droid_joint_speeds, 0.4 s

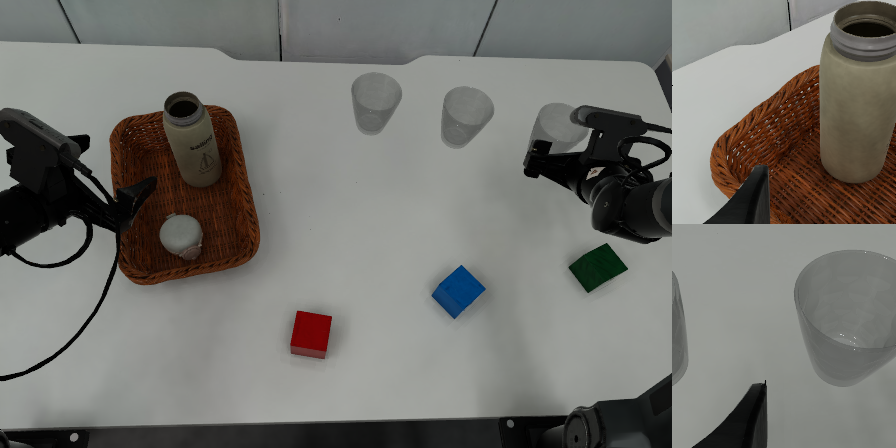R joints -14 105 -36 4 -31 -6, 410 -407 112, 80 -17 -58, -21 -98 -1, 100. L joints 9 95 -22 51 -50 -14, 350 235 160, 77 -45 -44, -54 -84 -8, 100. Camera -18 3 701, 46 -8 -88, -3 -100 7

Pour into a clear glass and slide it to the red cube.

[0.00, 0.00, 0.00, 0.00, 0.00, -0.01, 0.00, 0.06, 0.25, -0.11, 0.14, -0.23, 0.02, 0.00]
